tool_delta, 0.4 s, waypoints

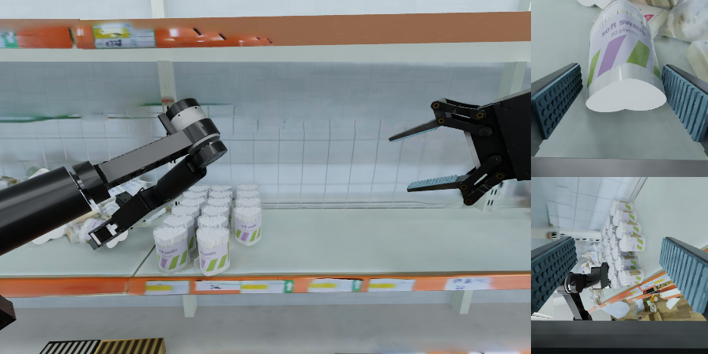R 208 92 366, -63 41 66, 37 90 -21, 70. L -355 299 509, -76 60 26, 33 0 95, 67. Base. Camera 318, 0 30 95, 100 0 0

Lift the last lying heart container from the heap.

R500500500500500500503 L505500496500500500487
